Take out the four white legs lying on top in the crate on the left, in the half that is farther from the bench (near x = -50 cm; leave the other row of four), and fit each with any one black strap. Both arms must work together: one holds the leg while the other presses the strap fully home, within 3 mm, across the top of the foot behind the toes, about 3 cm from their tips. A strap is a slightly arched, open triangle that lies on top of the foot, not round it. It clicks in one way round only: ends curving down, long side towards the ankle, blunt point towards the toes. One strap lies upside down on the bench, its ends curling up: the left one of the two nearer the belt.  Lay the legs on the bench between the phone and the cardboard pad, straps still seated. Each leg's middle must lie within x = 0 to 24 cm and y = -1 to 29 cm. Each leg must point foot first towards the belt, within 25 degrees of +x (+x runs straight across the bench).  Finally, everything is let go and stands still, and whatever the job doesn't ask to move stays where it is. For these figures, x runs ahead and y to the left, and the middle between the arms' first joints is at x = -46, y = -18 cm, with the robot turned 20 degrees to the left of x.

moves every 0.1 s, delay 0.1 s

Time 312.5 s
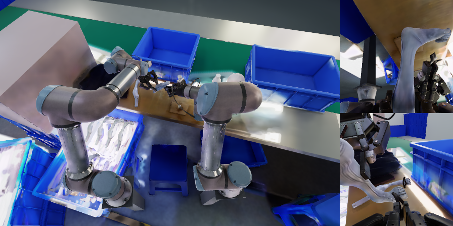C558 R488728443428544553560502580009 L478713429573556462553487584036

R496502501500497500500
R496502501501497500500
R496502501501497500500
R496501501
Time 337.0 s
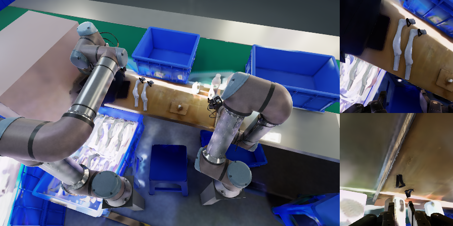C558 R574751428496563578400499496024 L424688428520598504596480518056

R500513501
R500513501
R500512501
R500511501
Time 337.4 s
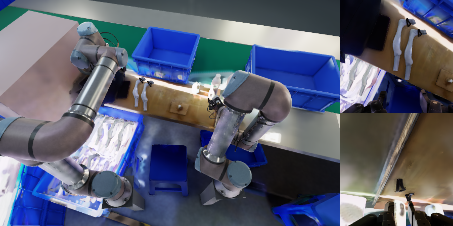C558 R574754428496563578400500496024 L424688428520598504596480518056

R500510501
R500509501
R500508501
R500507501
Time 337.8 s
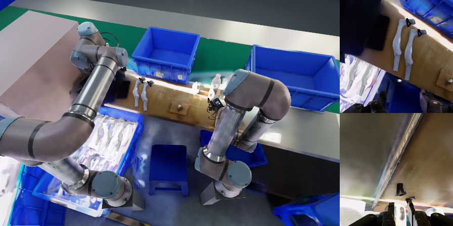C558 R574756428496563578400500496024 L424688428520598504596480518056

R500507501
R500506501
R499506501
R499505501500499500500
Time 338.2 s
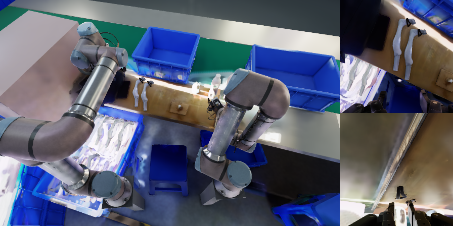C558 R574757428496563578400500496024 L424688428520598504596480518056

R499505501
R500505501
R500505501
R500505501
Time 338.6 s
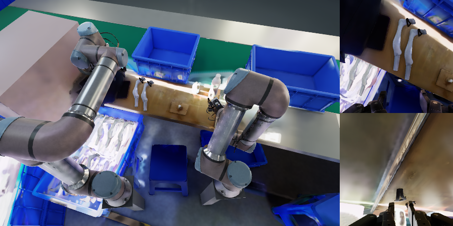C558 R574759428496563578400500495024 L424688428520598504596480518056

R500504500
R500504500
R500504500
R500505501
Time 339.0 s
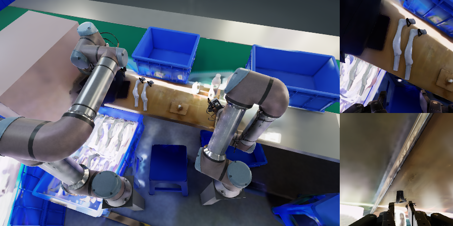C558 R574760428496563578400500495024 L424688428520598504596480518056

R500505501
R500503501
R500502501
hold
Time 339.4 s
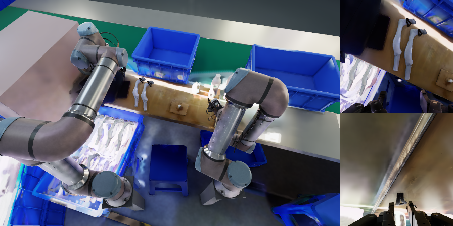C558 R574761428496563578400500495024 L424688428520598504596480518056

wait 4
R500502500
R500502501
R500503501
R500503501
R500504501
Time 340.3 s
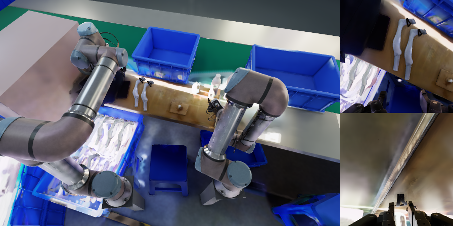C558 R574761428496563578400500495024 L424688428520598504596480518056

R500504501
R500504501
R500504502
R500504502
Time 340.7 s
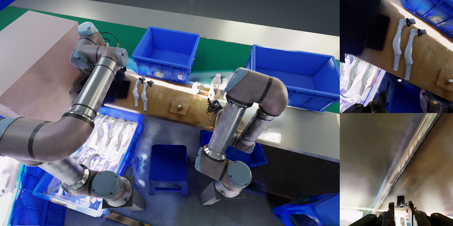C558 R574762429496563578400500495024 L424688428520598504596480518056

R500503502
R500503501
R500504500
R500504500
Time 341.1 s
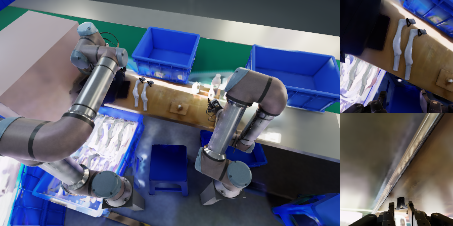C558 R574763429496563578400500495024 L424688428520598504596480518056

R500504500
R500504500
R500504500
R500503500
